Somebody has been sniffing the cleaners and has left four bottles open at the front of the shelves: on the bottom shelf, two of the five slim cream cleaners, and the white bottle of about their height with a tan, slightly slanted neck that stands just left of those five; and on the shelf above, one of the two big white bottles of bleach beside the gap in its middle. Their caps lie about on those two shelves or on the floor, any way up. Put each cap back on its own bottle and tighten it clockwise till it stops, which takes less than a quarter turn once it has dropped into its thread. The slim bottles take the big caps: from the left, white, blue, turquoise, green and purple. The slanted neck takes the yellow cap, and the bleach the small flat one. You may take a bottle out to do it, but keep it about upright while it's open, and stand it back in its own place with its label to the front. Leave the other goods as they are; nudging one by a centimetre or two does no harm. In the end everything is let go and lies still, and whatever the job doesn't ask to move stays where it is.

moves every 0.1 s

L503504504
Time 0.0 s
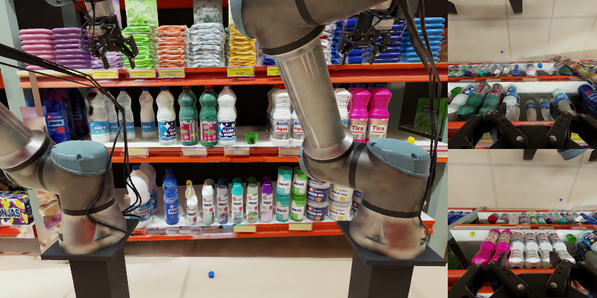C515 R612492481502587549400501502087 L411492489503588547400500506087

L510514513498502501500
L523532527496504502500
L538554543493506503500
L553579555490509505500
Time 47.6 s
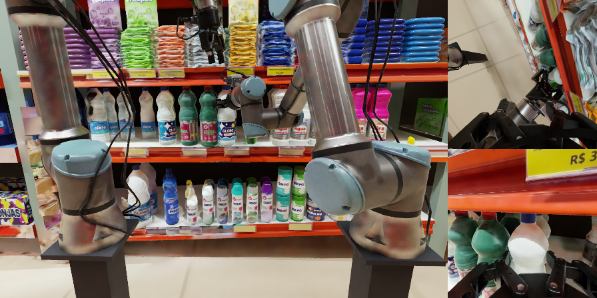C515 R503529535471528592595500530077 L494490495522598498537494593076

L447539486496472468500
L448538482496474469500
L452535480497478472500
L459530480498482477500
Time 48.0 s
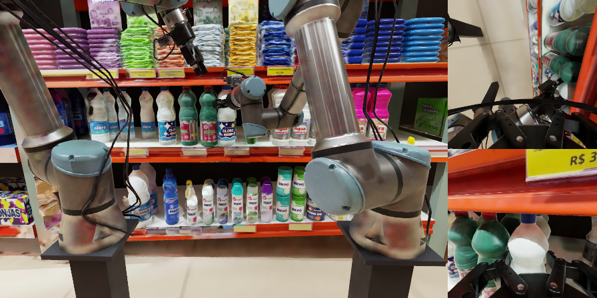C515 R503528535471527592595500530077 L482499491546589502514491599076

L470523483499487483500
L480516488499491489500
L489510492500495493500
L494505496500497496500
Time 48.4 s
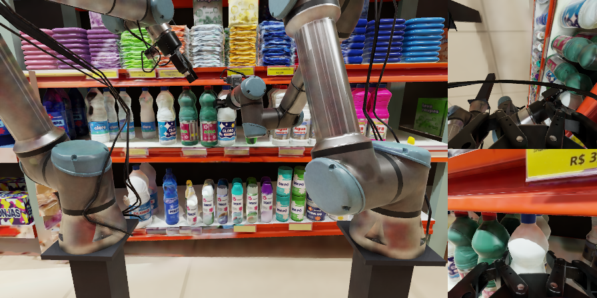C515 R502528535471527592595500530077 L476503488555583506504490599076

L497503498
L499501499
hold
L497510505498498500500
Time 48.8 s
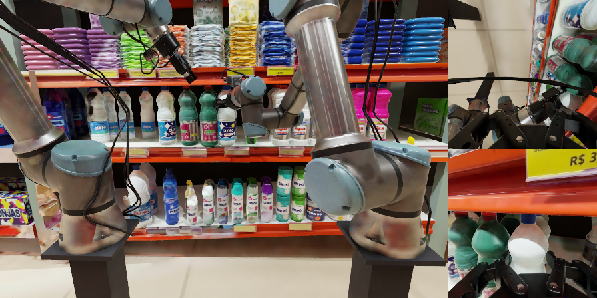C515 R502528535471527592595500530077 L475503488557582506503490599076

L488536519493493501500
L471576536487485501500
L447622549479476501500
L452609542481479501500
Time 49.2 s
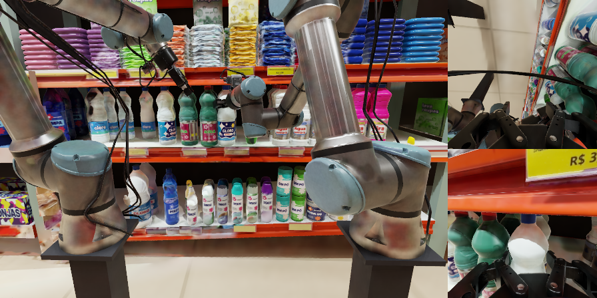C515 R502528535471527592595500530077 L470519495555583505492499600076

L429639537475472500500
L443606523481479499500
L421635512476471498500
L437603504481478498500
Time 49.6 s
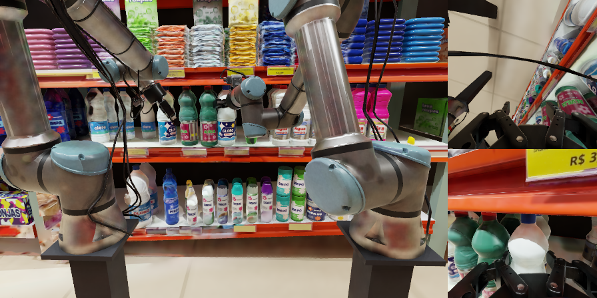C515 R502528535471527592595500530077 L454548502555583501472517594076

L417629487476470496500
L436598485481477496500
L422617464476470494500
L442588468482477495500
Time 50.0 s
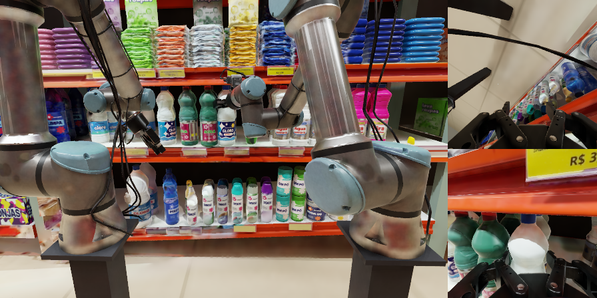C515 R502528535471527592595500530077 L437575499558581499453534581076

L435599448478472493500
L437597434477470491500
L451576443482476493500
L459567440483477492500
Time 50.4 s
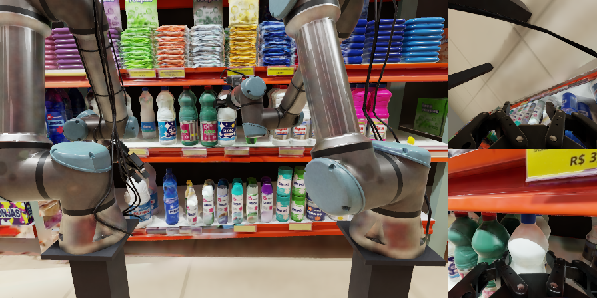C515 R502528535471527592595500530077 L422597486563578499439550562076

L471549451487482494500
L481533465491488495500
L489520478494492497500
L495511488496496498500
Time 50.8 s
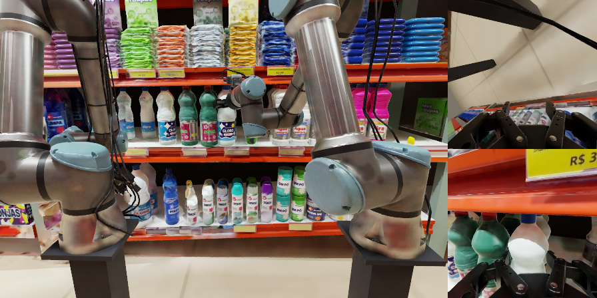C515 R502528535471527592595500530077 L416606477566575500435558549076

L498506494
L499503497
L499502499
hold
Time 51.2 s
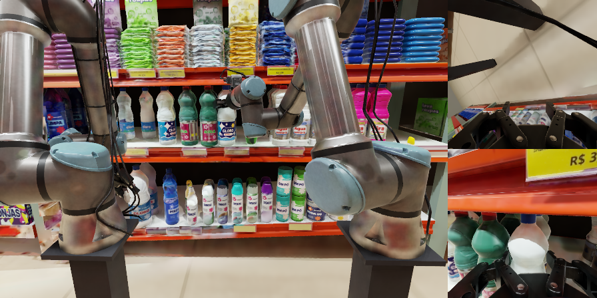C515 R502528535471527592595500530077 L416607476567574500435559548076

hold
hold
L495505510502500502500
L480518532505499506500
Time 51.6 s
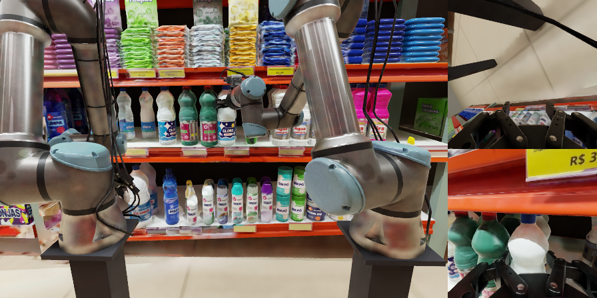C515 R502528535471527592595500530077 L415608476567574500435559547076

L458538564510496513500
L431560597515493520500
L439553585514494518500
L420569601517491522500
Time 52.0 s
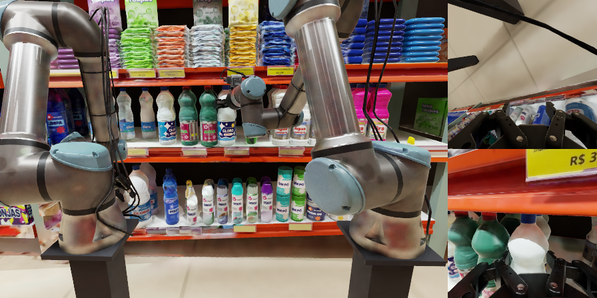C515 R502528535471527592595500530077 L403619494557582510426545550076

L439553575513493517500
L421568588516490521500
L439552566512491516500
L423565576515489520500
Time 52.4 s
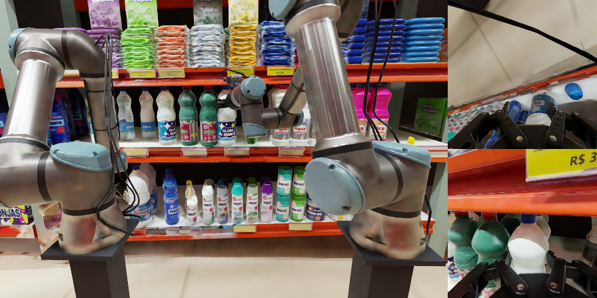C515 R502528535471527592595500530077 L387634514542588524417527549076

L414571576516487521500
L430558560514489517500
L431556553513488517500
L446543539511490513500
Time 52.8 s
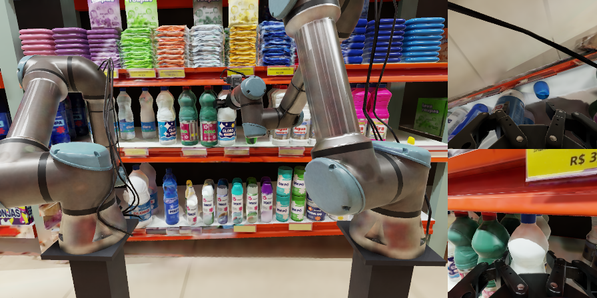C515 R502528535471527592595500530077 L369649530526589537410508543076

L462530526508493509500
L476518516505496506500
L487509508503498503500
L493504504
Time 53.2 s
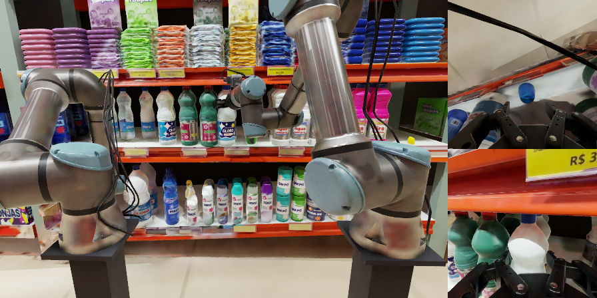C515 R502528535471527592595500530077 L362655535519588543408501539076

L497501502
L498500501
hold
hold
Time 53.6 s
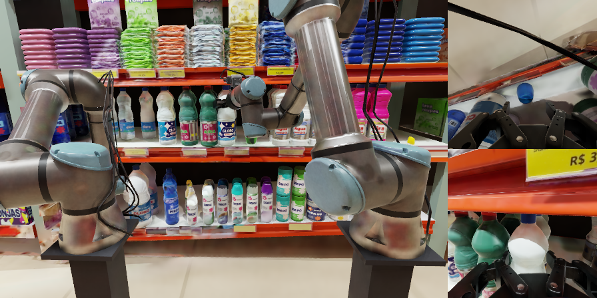C515 R502528535471527592595500530077 L361655535518588543408500539076

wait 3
L504519509
L510555523
L514574529
L513566525
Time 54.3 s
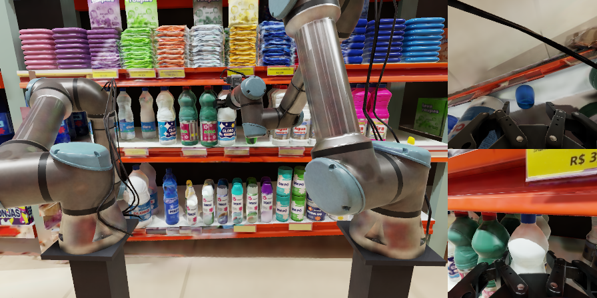C515 R502528535471527592595500530077 L363664539518588543408500539076

L510548517
L507528509
L504514505
L502506502
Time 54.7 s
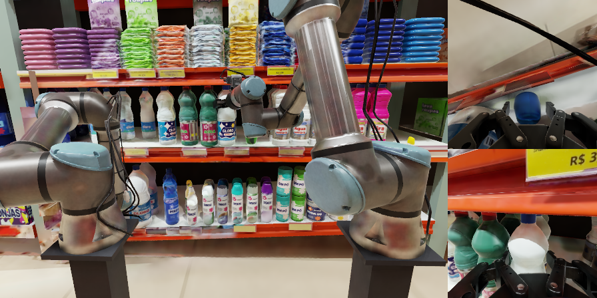C515 R502528535471527592595500530077 L365674542518588543408500539076

hold
L499496499
L499494499
L499494499
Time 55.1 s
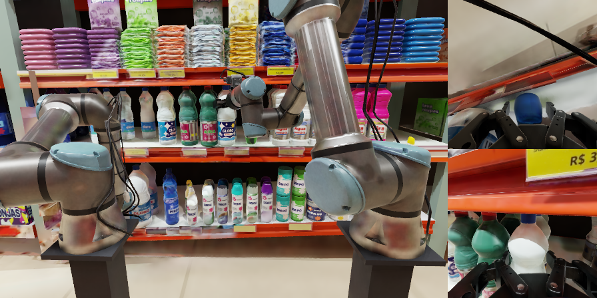C515 R502528535471527592595500530077 L365675542518588543408500539076

L499494499
L499496499
L499498499
hold
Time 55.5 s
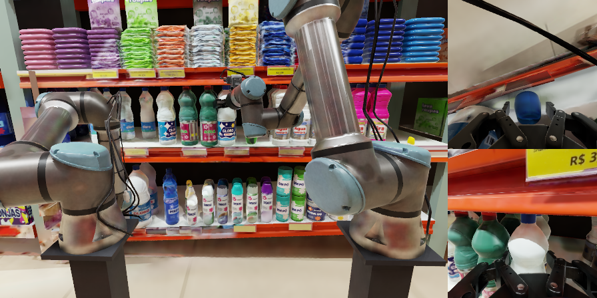C515 R502528535471527592595500530077 L365673542518588543408500539076

hold
hold
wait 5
L500501500500500500460
L500500500500500500460
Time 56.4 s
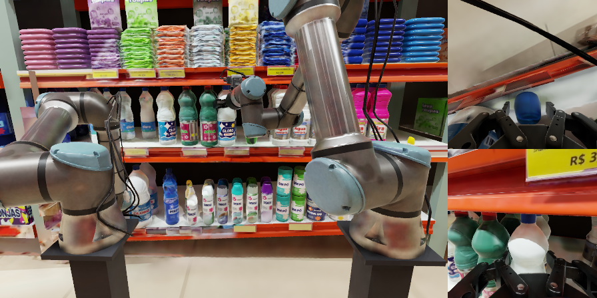C515 R502528535471527592595500530077 L365674542518588543408500539076

L500499500500500500460
hold
L500499500500500500460
L500499500500500500460
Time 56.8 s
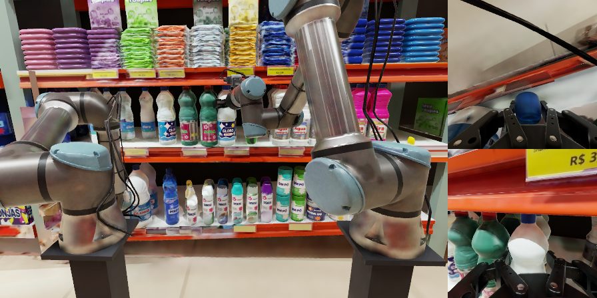C515 R502528535471527592595500530077 L365674542518588543408500539054

L500489500500500500460
L500479500500500500460
L500480501
L500484501
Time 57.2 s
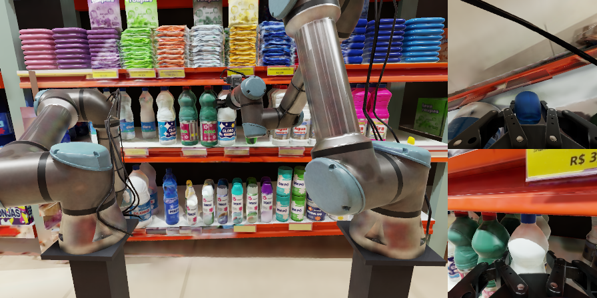C515 R502528535471527592595500530077 L365670542518588543408500539054

L500490500
L500495500
L500498500
hold
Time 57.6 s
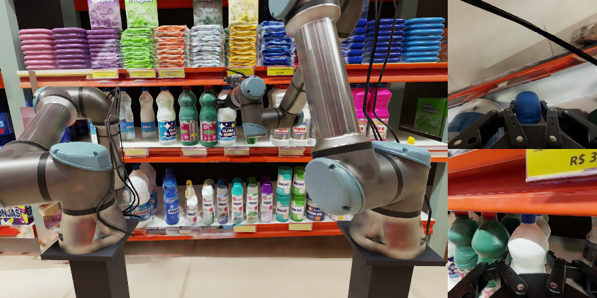C515 R502528535471527592595500530077 L365669542518588543408500539054

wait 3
R501521493498501499500
R505570472492505496500
R515628441486509492500
R514618444487508492500
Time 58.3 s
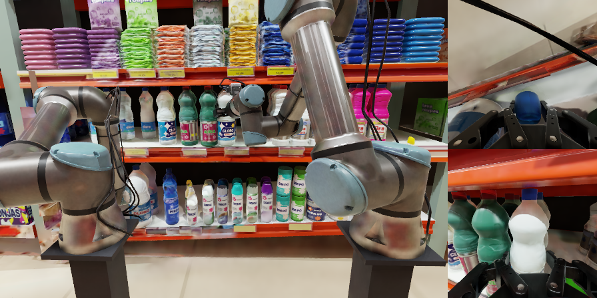C515 R504542530475533591596499527077 L365668542518588543408500539054

R513592454490506494500
R523605434488507491500
R534613418487508489500
R530594428489507490500
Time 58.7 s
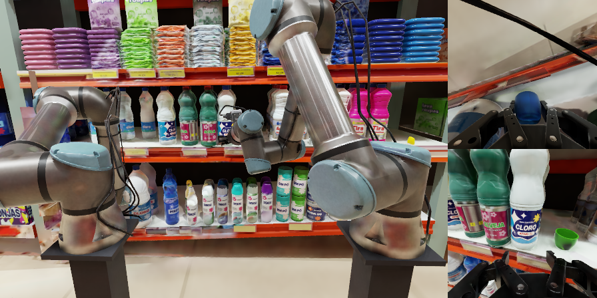C515 R508569515483544588598495521077 L365669542518588543408500539054

R531580433490507490500
R522550454493504493500
R514530471496503496500
R508516484498501498500
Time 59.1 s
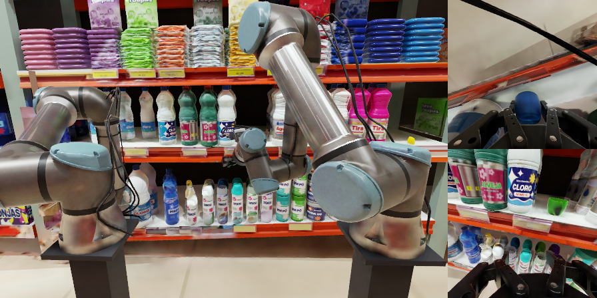C515 R514583502490550586598490517077 L365669542518588543408500539054

R504508492
R502504496
R500502498
hold
